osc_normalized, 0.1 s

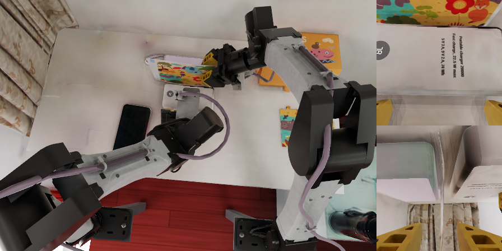R 419 -29 78, 0 77 -64, -100 2 2, 30. L 310 9 32, 68 -2 -73, 0 -100 3, 84. Camera 97 -7 698, 26 2 -97, 8 -100 0

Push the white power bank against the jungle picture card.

[0.000, 0.000, 0.000, 0.000, 0.000, 0.000, 0.34, 0.015, -0.003, -0.001, 0.000, 0.000, 0.000, -0.77]
